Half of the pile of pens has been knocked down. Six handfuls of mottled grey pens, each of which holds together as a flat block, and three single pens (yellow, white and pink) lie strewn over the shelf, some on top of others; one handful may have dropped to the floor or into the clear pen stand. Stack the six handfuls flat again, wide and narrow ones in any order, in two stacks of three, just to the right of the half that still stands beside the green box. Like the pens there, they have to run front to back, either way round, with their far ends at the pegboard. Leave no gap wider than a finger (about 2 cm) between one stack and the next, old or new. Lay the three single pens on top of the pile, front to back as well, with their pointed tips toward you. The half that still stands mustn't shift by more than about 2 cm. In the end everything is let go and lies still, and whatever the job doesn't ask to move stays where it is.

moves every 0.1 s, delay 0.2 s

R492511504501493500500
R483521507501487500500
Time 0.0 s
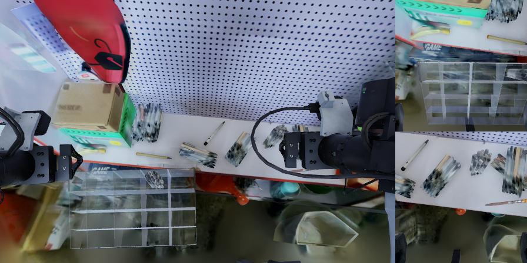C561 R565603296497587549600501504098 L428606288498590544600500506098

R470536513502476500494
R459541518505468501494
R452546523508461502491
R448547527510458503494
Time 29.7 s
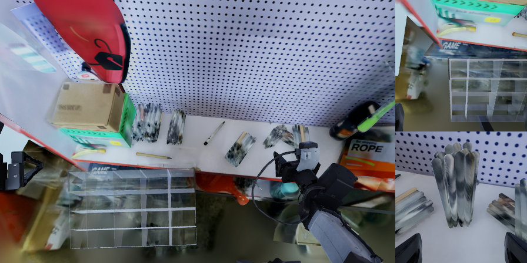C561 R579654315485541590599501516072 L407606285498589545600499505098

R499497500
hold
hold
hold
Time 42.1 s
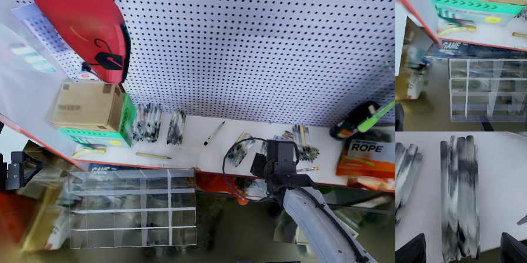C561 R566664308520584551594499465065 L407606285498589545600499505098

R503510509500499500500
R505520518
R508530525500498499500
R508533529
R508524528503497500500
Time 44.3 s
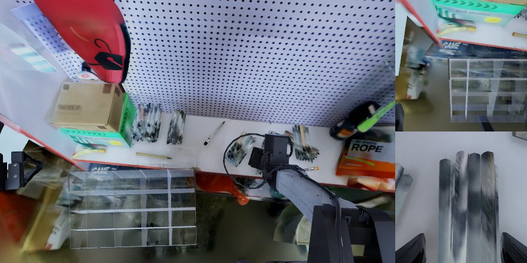C561 R569676319518583553595499468057 L407606285498589545600499505098

R501501498499500500463
R500501498499501500463
R500501498499501500463
R500487498
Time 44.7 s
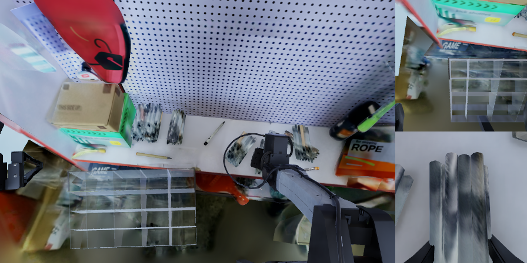C561 R569676320518583553595500468039 L407606285498589545600499505098

R500472498
R500453498
R501436500
R495427504504500499490
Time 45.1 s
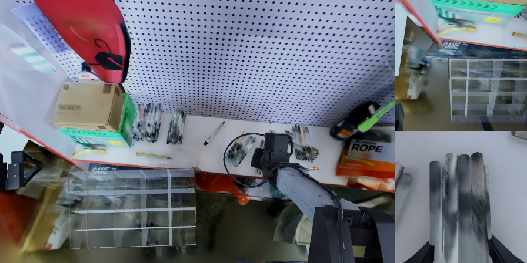C561 R569674319518585550595499468039 L407606285498589545600499505098

R489429503
R464453506500498499490
R442474510498496500490
R425489514498496500490
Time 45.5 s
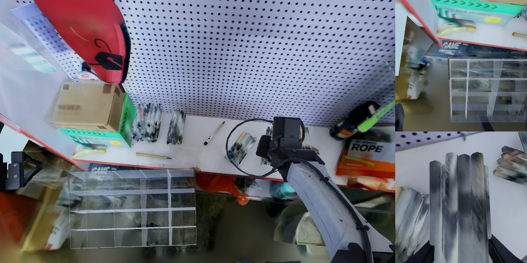C561 R568654322518582554595500469039 L407606285498589545600499505098

R425497517498498500490
R429497520500500499490
R431492523503501499490
R430489525504501499490
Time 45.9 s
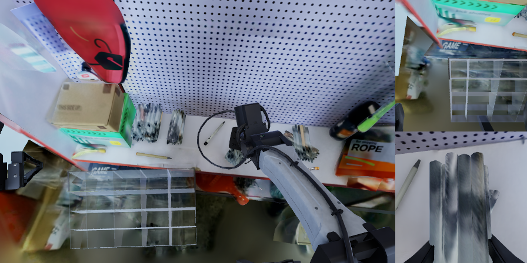C561 R543652327512585552598499479039 L407606285498589545600499505098

R429489525504501500490
R429490524503500499490
R430491523503500499490
R434492521502500499490
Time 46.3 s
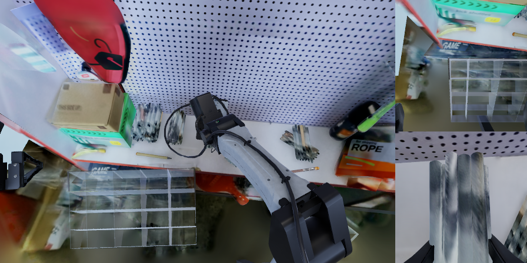C561 R517651336509584553599499485039 L407606285498589545600499505098

R438493518502500498490
R450504516501500498490
R459515515501500497490
R478524511500501497490
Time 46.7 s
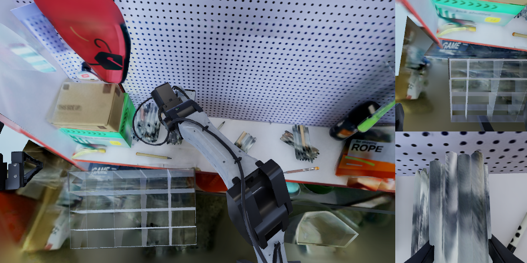C561 R493651345505584555599501490039 L407606285498589545600499505098

R491527510501502497490
R499515505502503498490
R499500505504503499490
R499494505505503500490
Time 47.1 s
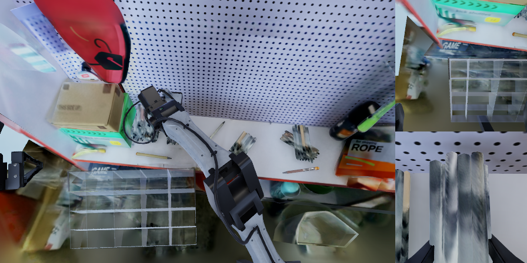C561 R485661348506585552600498492039 L407606285498589545600499505098

R499494504504502500490
R499494504504502500490
R499495503504502499490
R499495503504502499490
